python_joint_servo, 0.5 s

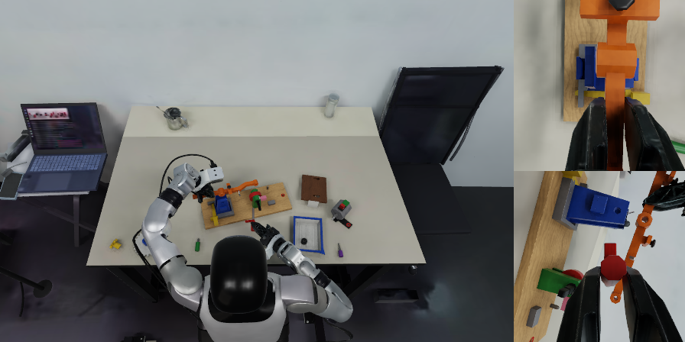R joints -3 -44 26 -38 -62 -2 19, 252 -33 126, 70 67 -24, 6 28 96, 14. L joints -94 53 -74 30 -36 38 -71, 361 115 148, 10 -41 -91, -97 -25 1, 12. Camera -180 -18 1068, 57 -2 -82, 0 -100 2
right.servo_j([-0.044, -0.759, 0.448, -0.659, -1.076, -0.041, 0.330])
right.gripper.move(0.014)
left.servo_j([-1.636, 0.924, -1.284, 0.525, -0.621, 0.658, -1.245])
left.gripper.move(0.012)

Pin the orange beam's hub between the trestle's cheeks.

right.servo_j([-0.261, -0.600, 0.624, -0.431, -1.147, -0.133, 0.280])
right.gripper.move(0.000)
left.gripper.move(0.000)
